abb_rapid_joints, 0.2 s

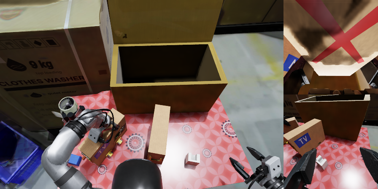R joints 26 -52 -78 -3 42 43 84, 166 -354 259, 84 46 -28, 46 -88 -7, 80. L joints -135 63 -128 5 63 -52 9, 332 145 160, 32 -20 -92, 56 83 2, 72. Camera 3 0 899, 55 1 -83, 0 -100 0
T_ROB_R: MoveAbsJ [25.5,-52.3,-77.7,-3.3,42.1,42.8,84.5], vmax, fine, tool0;
T_ROB_R: g_MoveTo 79.8;
T_ROB_L: MoveAbsJ [-134.6,63.2,-128.1,5.4,63.5,-51.5,9.5], vmax, fine, tool0;
T_ROB_L: g_MoveTo 72.0;

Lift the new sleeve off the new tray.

T_ROB_L: MoveAbsJ [-135.1,64.8,-128.8,4.3,57.8,-52.5,3.9], vmax, fine, tool0;
T_ROB_L: g_MoveTo 31.1;
